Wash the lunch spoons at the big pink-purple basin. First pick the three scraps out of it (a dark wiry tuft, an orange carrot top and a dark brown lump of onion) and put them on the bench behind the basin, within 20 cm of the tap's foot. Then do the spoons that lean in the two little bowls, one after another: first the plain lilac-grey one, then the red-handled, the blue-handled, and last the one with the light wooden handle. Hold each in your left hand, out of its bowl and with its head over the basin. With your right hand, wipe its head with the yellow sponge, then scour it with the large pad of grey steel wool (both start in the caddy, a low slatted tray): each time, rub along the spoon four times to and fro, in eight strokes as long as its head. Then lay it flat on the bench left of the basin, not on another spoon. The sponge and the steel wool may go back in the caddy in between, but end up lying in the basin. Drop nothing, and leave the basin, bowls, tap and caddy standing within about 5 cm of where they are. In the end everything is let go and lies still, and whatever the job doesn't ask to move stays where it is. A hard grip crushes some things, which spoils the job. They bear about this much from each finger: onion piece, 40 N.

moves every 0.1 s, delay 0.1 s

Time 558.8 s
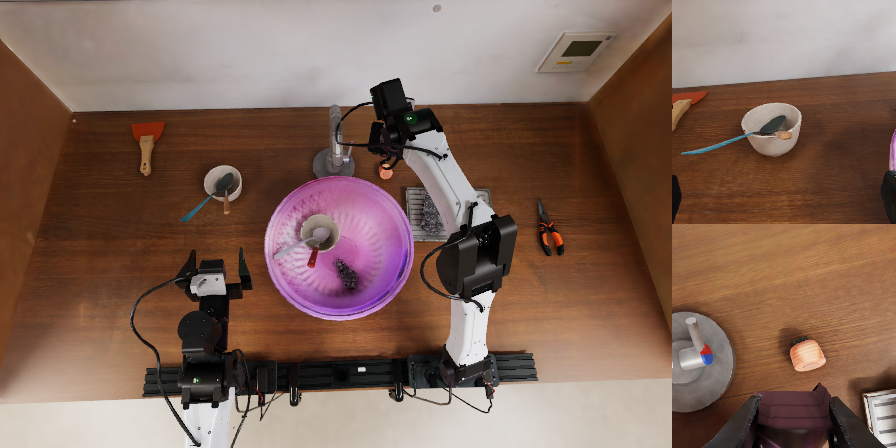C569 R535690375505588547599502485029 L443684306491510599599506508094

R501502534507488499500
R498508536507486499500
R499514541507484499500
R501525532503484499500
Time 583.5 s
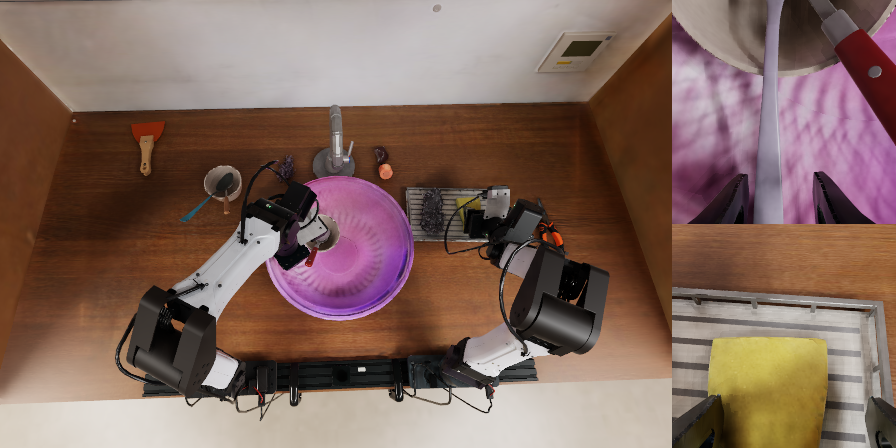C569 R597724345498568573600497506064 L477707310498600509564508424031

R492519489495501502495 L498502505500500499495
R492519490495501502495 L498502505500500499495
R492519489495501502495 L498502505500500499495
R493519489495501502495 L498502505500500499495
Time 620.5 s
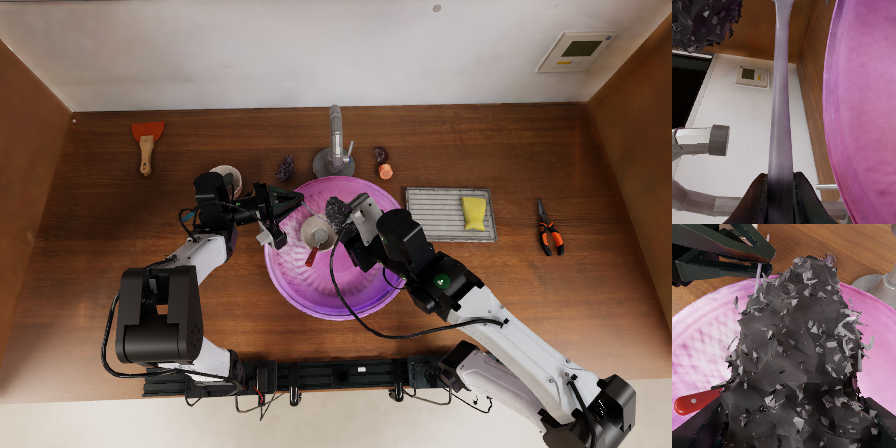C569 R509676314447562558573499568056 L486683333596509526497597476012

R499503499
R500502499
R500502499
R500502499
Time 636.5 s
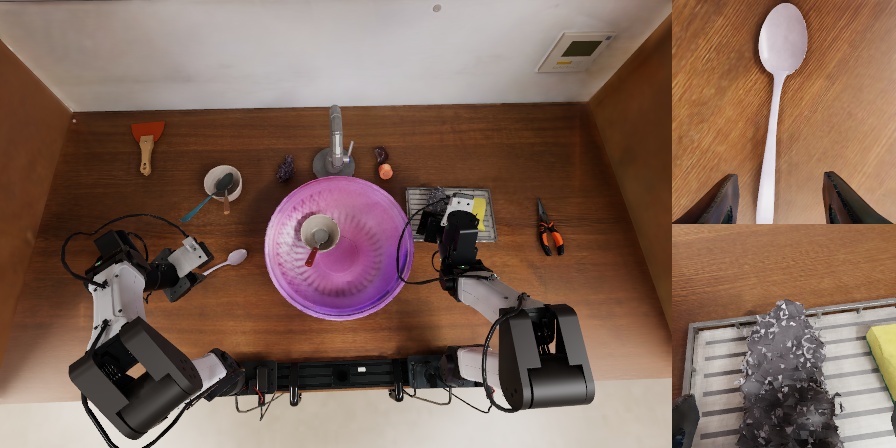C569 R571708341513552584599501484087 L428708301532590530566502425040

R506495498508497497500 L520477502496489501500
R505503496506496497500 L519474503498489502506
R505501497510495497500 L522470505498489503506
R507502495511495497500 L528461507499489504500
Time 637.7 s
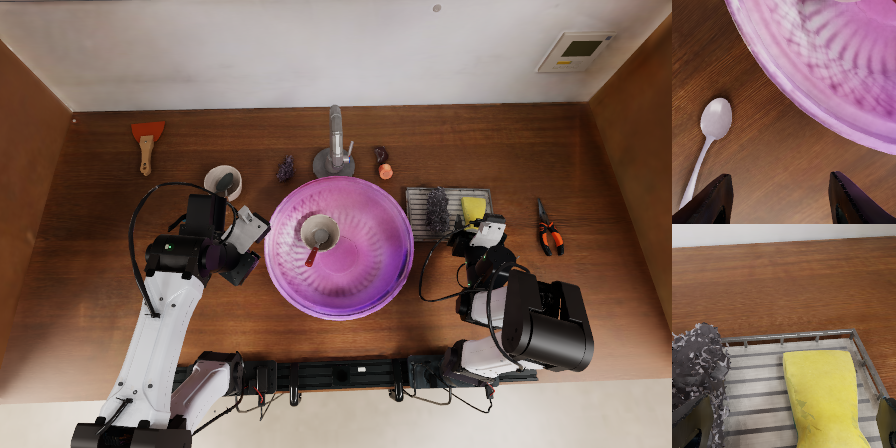C569 R590713330512540591599495489074 L463684303516595526585500448046

R502482500494486495500 L537487506497481504500
R505474507497488496500 L538489506498482505500
R506474509497490497500 L537490507500482505500
R506476508497492497500 L535491507500484504500
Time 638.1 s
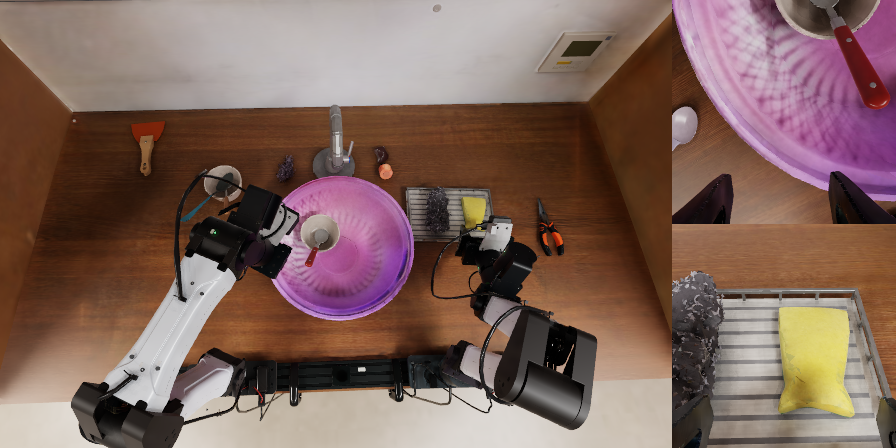C569 R591714328505553585600496496074 L476683304509597522590501457046

R504476509500493497500 L524492506501486503500
R505476509500494497500 L520492505502488503500
R506478508499494497500 L519491505502491502500
R507477509500495497500 L519492504502493502500
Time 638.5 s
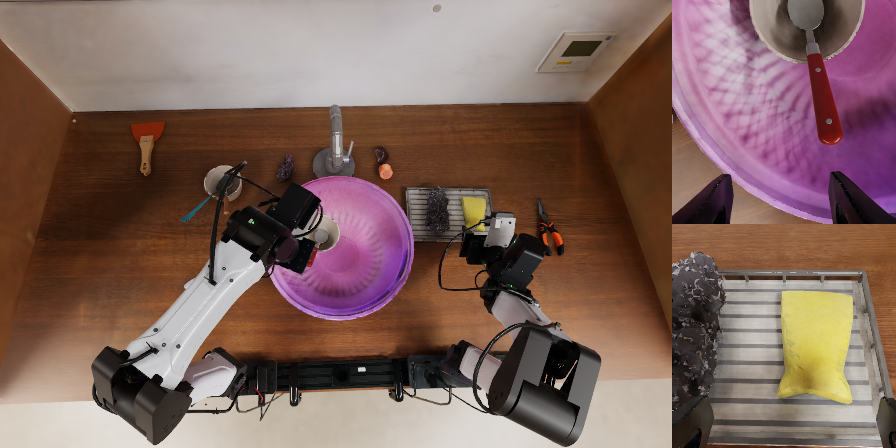C569 R592714326501562578600498500074 L484683305504598521595503468046

R507476510502495497500 L516493504502494502500
R506477509503496497500 L514492503502495502500
R505478508503496498500 L512492503502496502500
R505479508503496498500 L511492503502497502500
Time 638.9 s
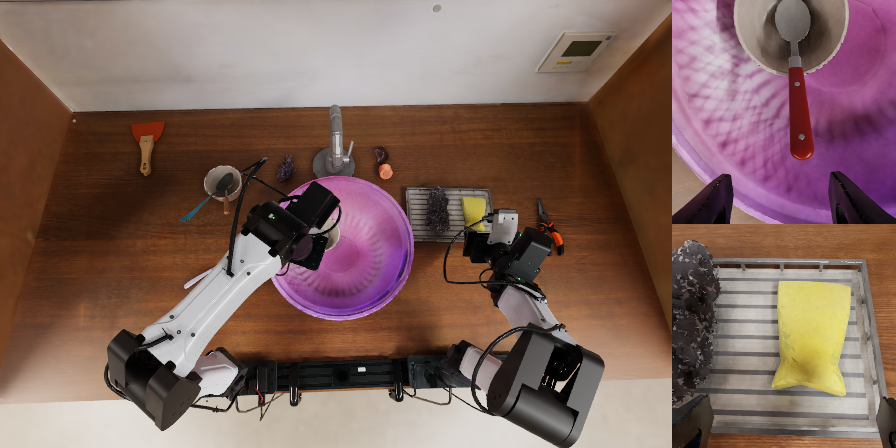C569 R593713326500566575600499501074 L489683306503598521596503473046

R505478509504496498500 L509493502502498502500
R507479508500495499500 L507493502
R509480506495495500500 L504493501
R509479508498495499500 L503492501
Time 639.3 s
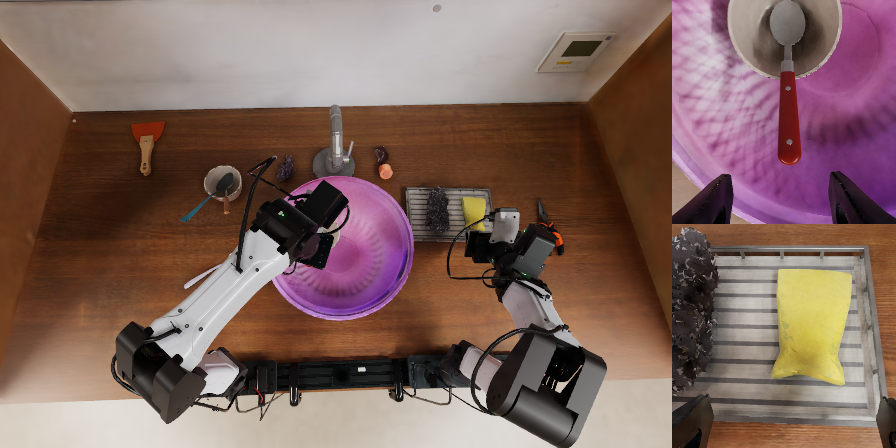C569 R594713325498572569600501502074 L490683306502598520597503476046

R507481510502495498500 L503492501502502501500
R504486508503496498500 L503492501502502501500
R502488507503496499500 L503493501502502501500
R502486508504497499500 L502495501502502501500
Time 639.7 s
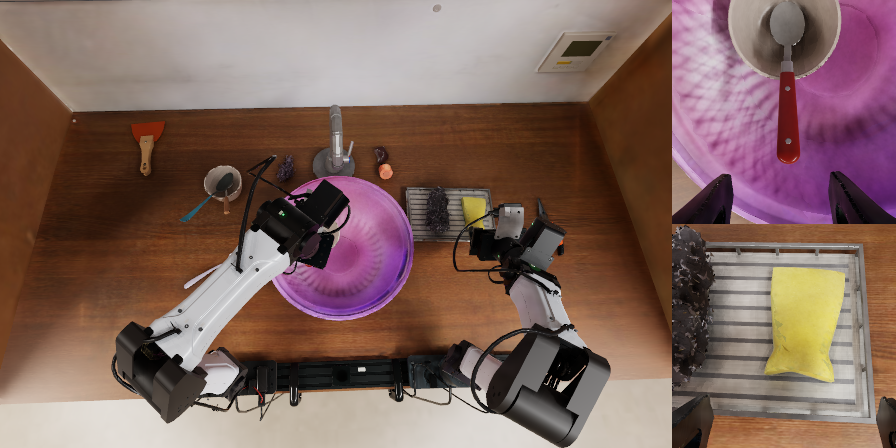C569 R595711325498574568600500503074 L491682306502598521597504476046

R503486508504497499500 L501497501
R502489506504497499500
R500493503502498500500
R499497501
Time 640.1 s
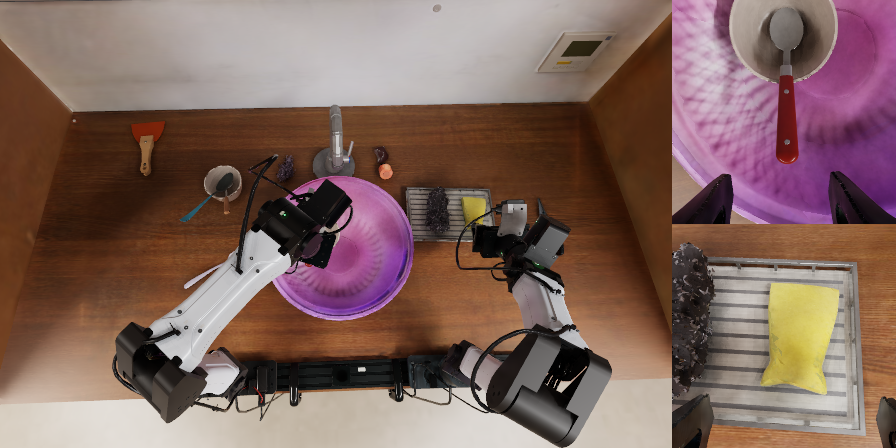C569 R596708327497572569600499505074 L491681306501597522597505475046

R500497501
R500498501
hold
hold
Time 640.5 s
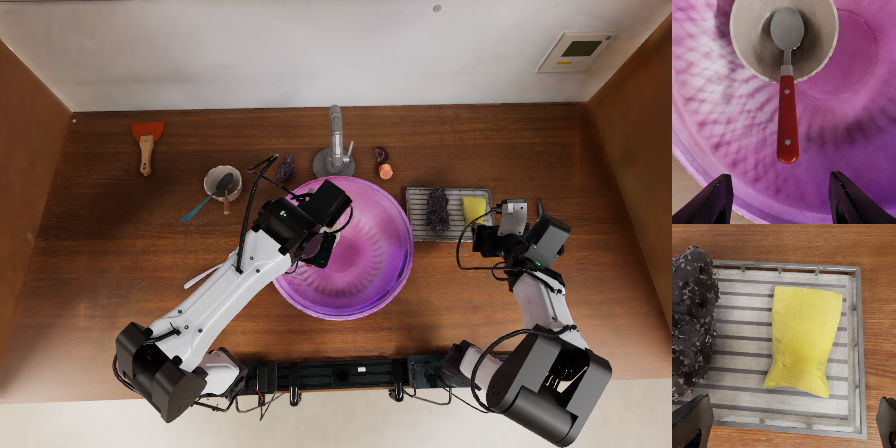C569 R595708327496572570600499506074 L491681306501597522597505475046

R501508513500504500495 L500512499498501502500
R502516525500507500495 L501524499495501504500
R503518523499508501495 L499525498494501505500
R503524522498511502500 L499533497493501506500
R505523525499513500500 L498535497493502506500
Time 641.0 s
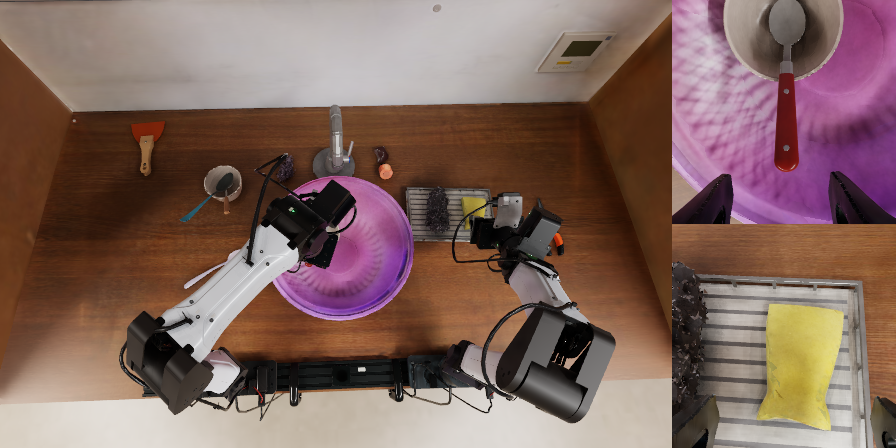C569 R596712335499570571600499503068 L492687307497598518596507474046

R504524524498513501500 L498535496493502506500
R504526514497511501500 L496533495494502504500
R505524508498509500500 L496528496497501502500
R504523504498506500500 L495525496497501502500
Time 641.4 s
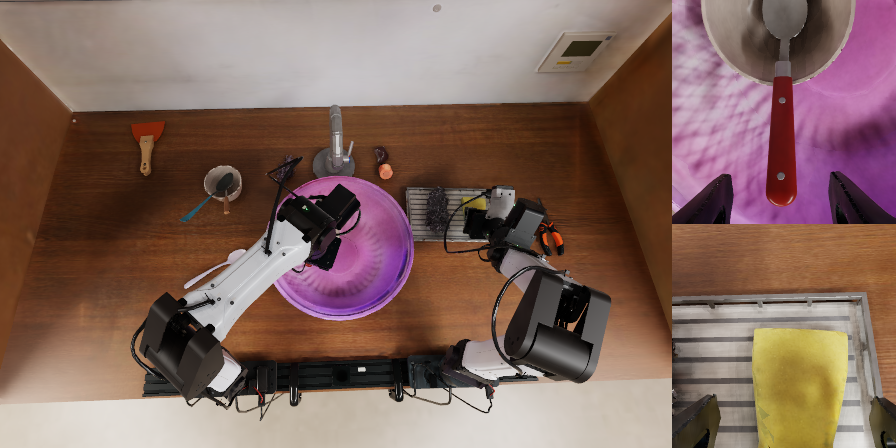C569 R596719342503570571600500496068 L492695307494599513596510473046

R502517500498505500500 L495519495497500502500
R500516498498504500495 L494518496498500502495
R500515498499503500495 L494517496498500501495
R499519496498503500495 L494517496498500501495
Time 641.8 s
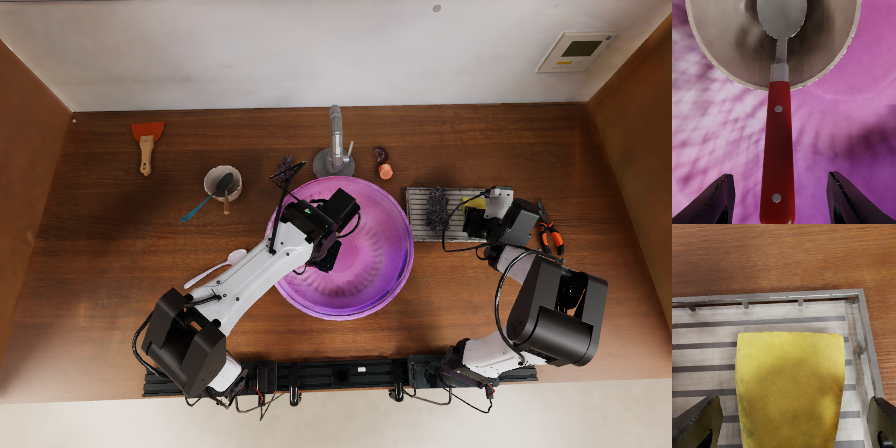C569 R597722343505569572600499494064 L492699307493599513596510472042

R498520494497503500495 L494516496498500501495
R497520492496503501495 L494517497498500501495
R496522491496503501500 L493517497
R496521491496503501500 L493516496
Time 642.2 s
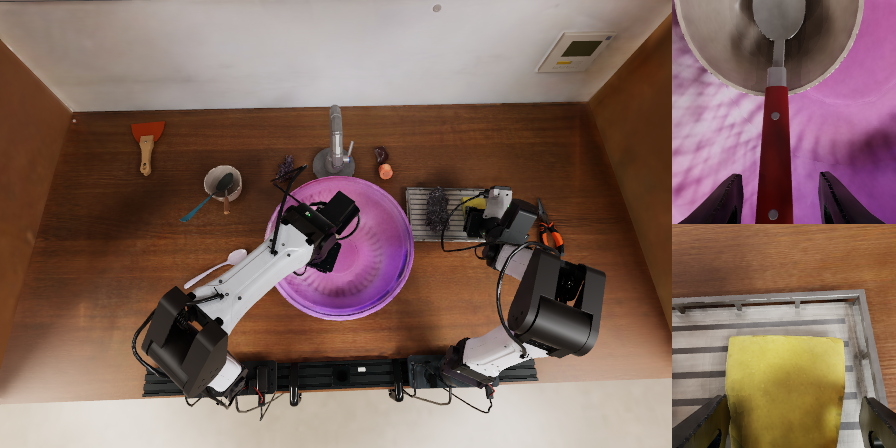C569 R598724345505569573600499494058 L492701307494599513595510472036

R496519490496503501500 L493513496
R495517489495503501500 L494511496
R496516488495502501495 L494510496498499501495
R496516489496502501495 L494510496498499501495
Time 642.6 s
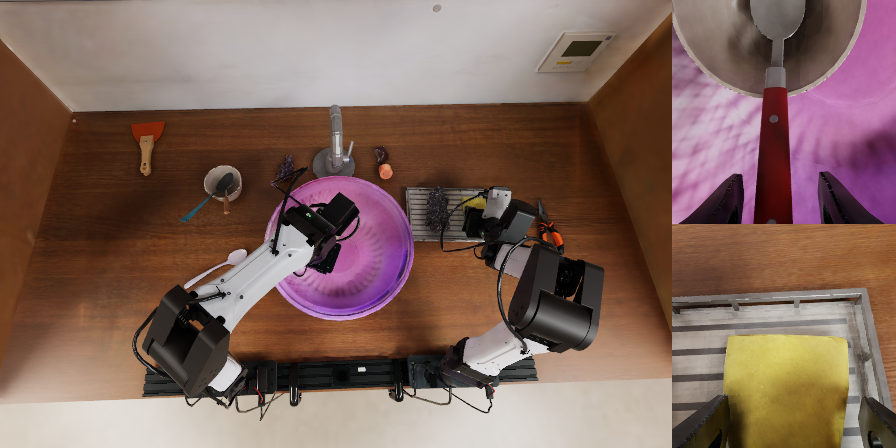C569 R598725345505568573600499494056 L492702307494599513595510472034

R496515489496502501495 L494510497498499501495
R496513490496502501495 L495507497498500501495
R498509493497502500495 L497504499499500500495
R499507494497502500495 L497502500499499500495
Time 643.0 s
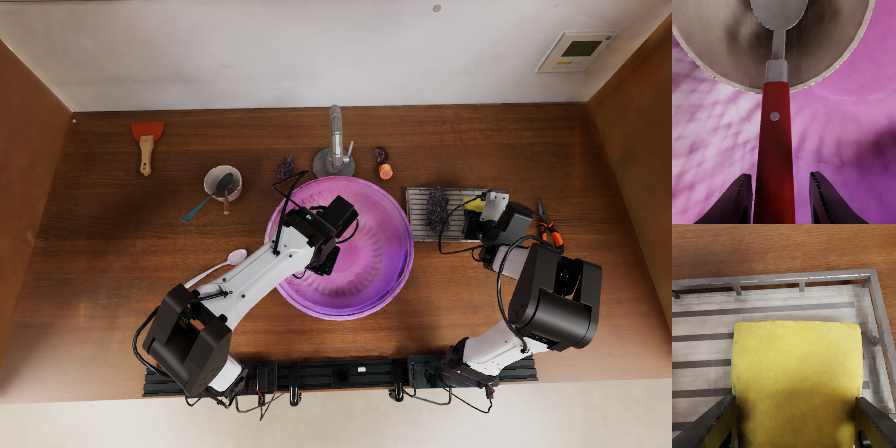C569 R597728343506570571600499492049 L491704306492599511595511471026

R499506496498501500495 L499501500500499500495
R499504497499500500495 L500500500500500500495
R499503498499500500495 L500500500500500500495
R499503498499500501495 L500500500500500500495
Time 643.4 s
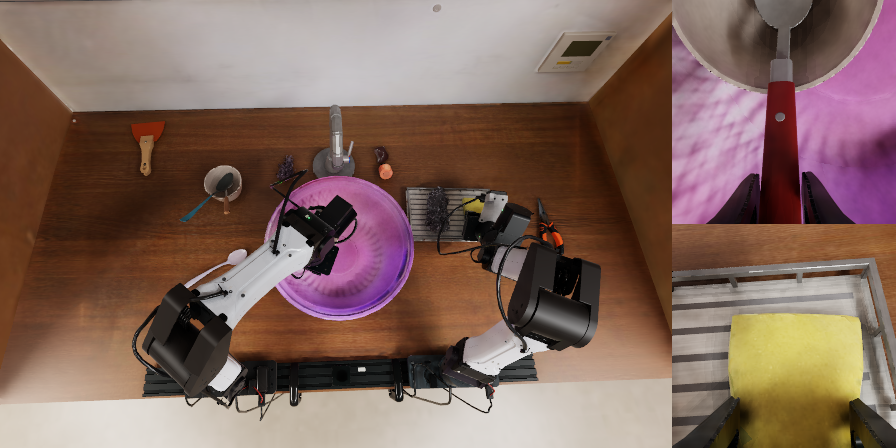C569 R597728343507570571600499492045 L491705306492599511595511472019

R499503498499500501495 L500500500500500500495
R499503498499500501495 L500500500500500500495
R499503498499500501508 L500500500500500500495
R499502498 L500500500500500500495
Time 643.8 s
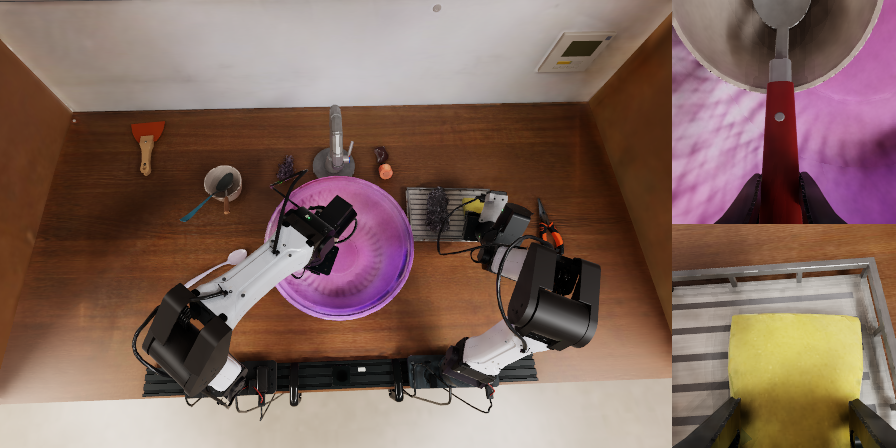C569 R597728343507570571600499491045 L491705306492599511595511472017

R499502498 L500500500500500500508
R499502498
R499502498
R499502498
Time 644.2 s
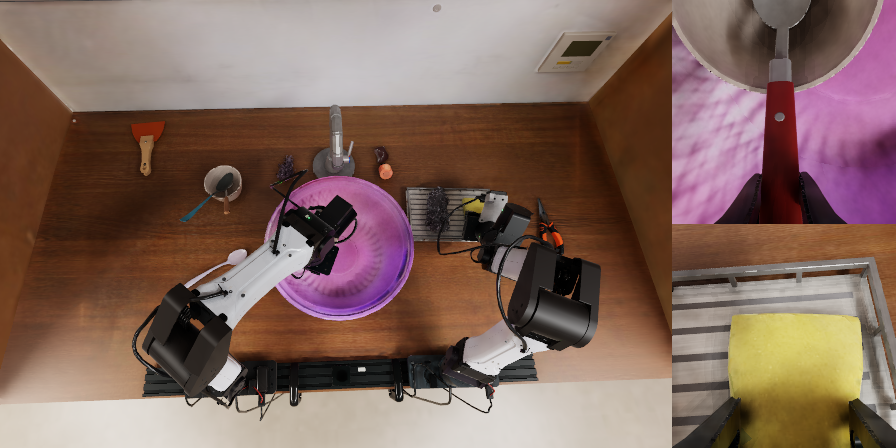C569 R597728343507570571600499491045 L491705306492599511595511472017

R499502498
R500502499
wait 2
R500501499499500500490 L500486500500500500490
L500471499
R499489499500499499490 L501456502
R497477499500498499490 L505446507504500497490
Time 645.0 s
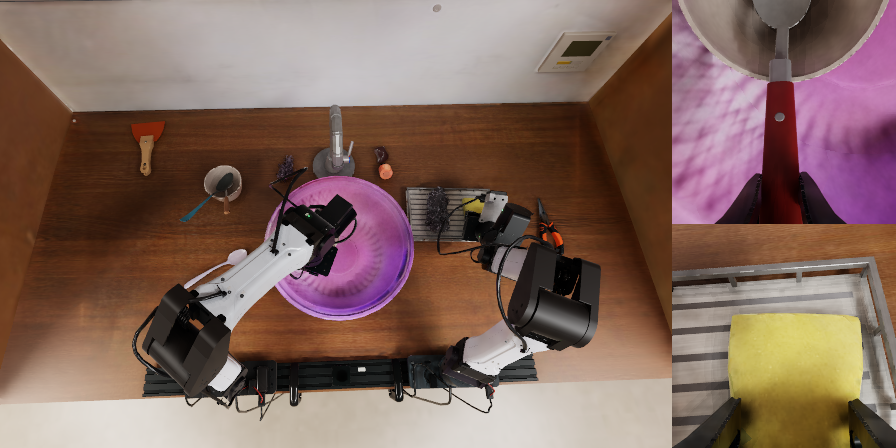C569 R597728342507571571600499491045 L489700304489599508595513471016

R493464499502495499490 L506451512507502495490
R492452503506492497490 L504458514509505495490
R488441509510488496490 L501468512513510496490
R486431514514485495490 L499473511517515496490
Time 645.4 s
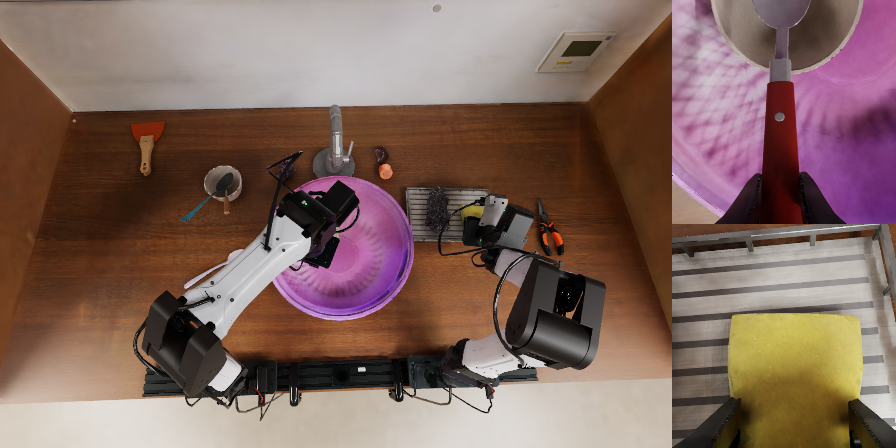C569 R593724335502577563600502494044 L490691306492599511594512468016

R489436519516486495490 L498478508515513497490
R489430523518485494490 L495484504514515499490
R487426522518484494490 L496489504515516500490
R491432524518486494490 L496490502511513501490
